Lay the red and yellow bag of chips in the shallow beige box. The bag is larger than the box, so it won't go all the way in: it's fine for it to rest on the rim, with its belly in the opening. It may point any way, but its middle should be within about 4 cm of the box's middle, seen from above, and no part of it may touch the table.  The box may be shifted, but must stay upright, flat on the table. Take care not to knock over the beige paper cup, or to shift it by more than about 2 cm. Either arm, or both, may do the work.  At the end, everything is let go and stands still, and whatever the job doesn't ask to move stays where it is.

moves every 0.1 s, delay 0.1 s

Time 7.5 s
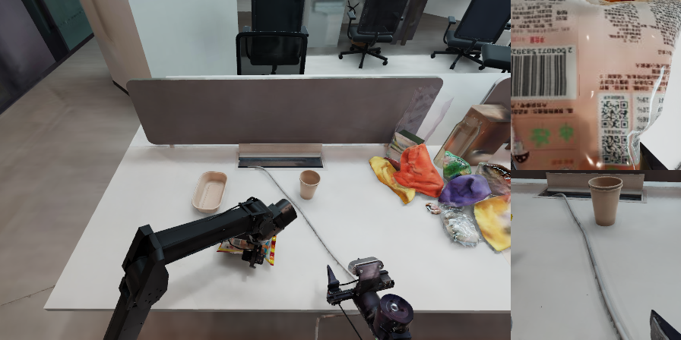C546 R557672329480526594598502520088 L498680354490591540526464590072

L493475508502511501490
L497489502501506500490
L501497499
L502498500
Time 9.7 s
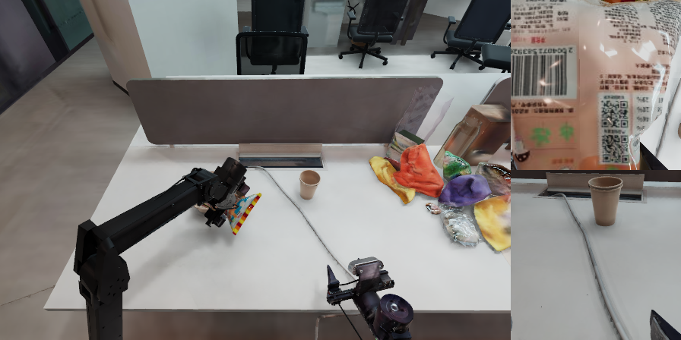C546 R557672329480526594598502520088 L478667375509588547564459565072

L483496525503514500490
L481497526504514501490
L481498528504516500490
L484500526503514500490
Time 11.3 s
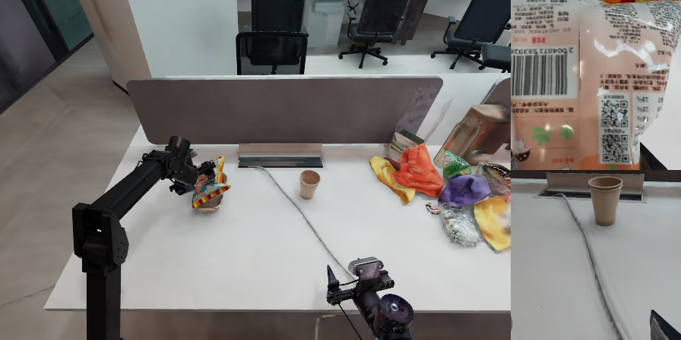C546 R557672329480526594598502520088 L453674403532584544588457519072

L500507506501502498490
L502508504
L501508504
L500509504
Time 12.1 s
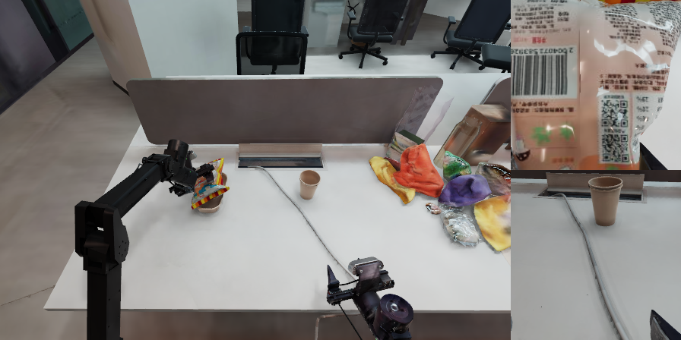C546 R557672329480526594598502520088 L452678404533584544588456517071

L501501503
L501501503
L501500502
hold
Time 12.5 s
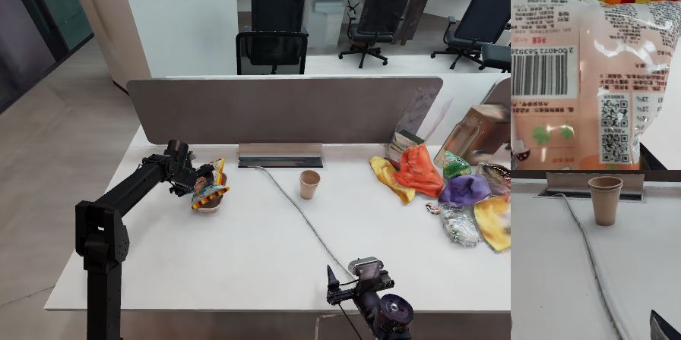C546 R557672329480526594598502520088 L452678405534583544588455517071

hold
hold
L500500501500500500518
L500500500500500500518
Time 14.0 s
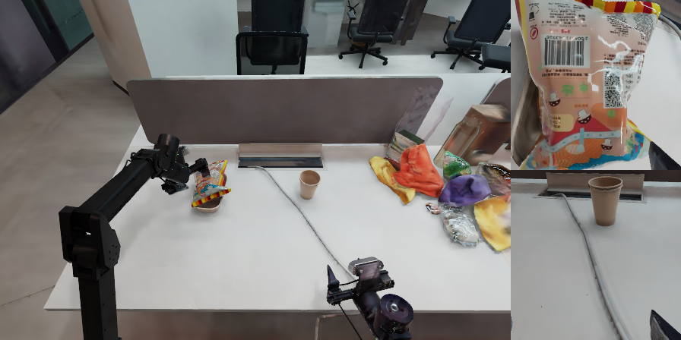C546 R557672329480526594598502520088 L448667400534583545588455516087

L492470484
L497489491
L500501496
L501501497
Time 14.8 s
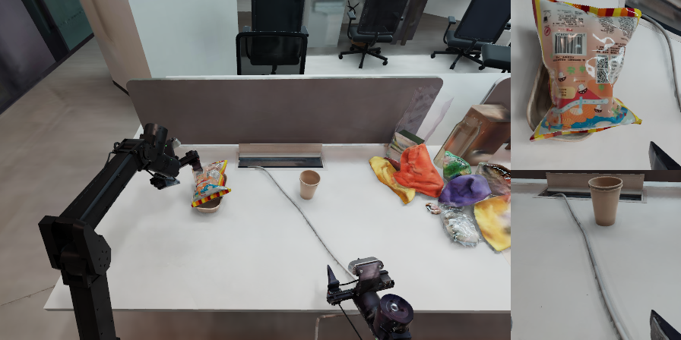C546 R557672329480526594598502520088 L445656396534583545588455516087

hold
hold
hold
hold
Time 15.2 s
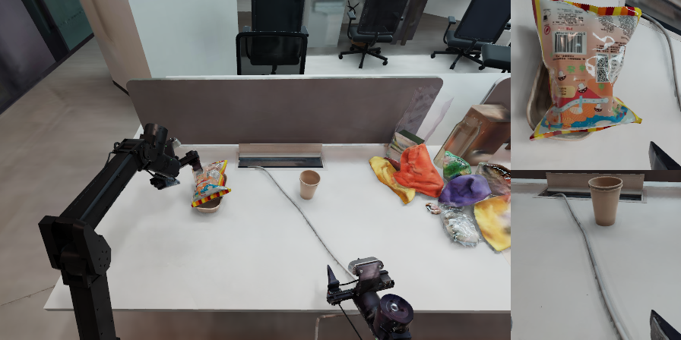C546 R557672329480526594598502520088 L445656396534583545588455516087

hold
hold
hold
hold
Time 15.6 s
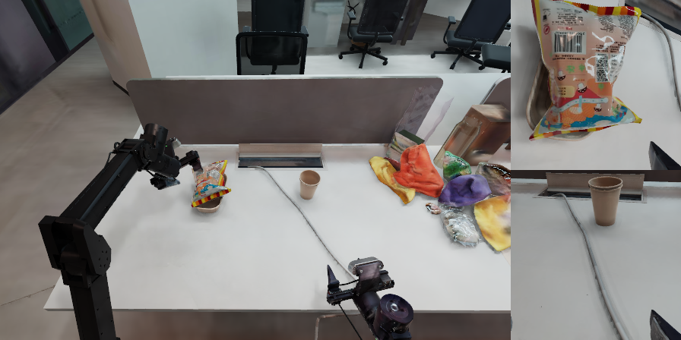C546 R557672329480526594598502520088 L445657396534583544588455516087

hold
hold
hold
hold
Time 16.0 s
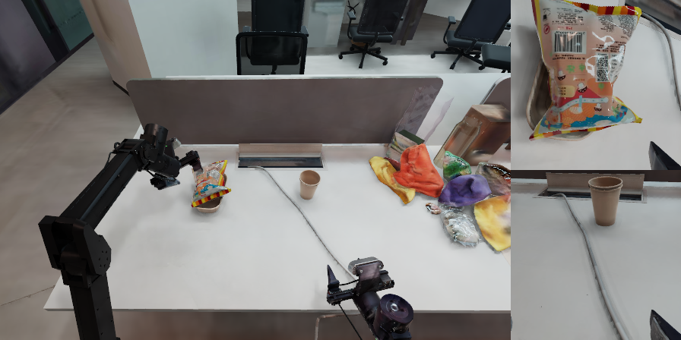C546 R557672329480526594598502520088 L445657396534583544588455516087

done
